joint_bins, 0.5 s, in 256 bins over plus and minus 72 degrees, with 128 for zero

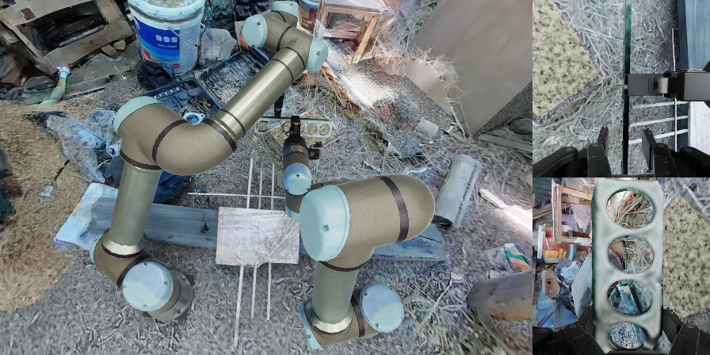R joints 107 -70 132 -216 -104 -83, 557 -58 205, 90 3 -42, -42 -2 -91, 72. L joints 56 -51 46 -65 -104 -123, 586 1 254, -43 -1 -90, -90 -4 43, 37. Camera -93 -7 1045, 47 3 -88, 8 -100 1

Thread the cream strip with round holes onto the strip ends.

128 128 128 128 128 128 95 127 125 140 120 128 127 108
